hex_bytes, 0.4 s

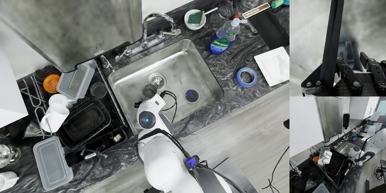R 15 1044 205, 3 92 38, -100 0 8, 43. Camera 975, 0 97 23, 100 0 0

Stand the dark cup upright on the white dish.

8007FF80780080080080A
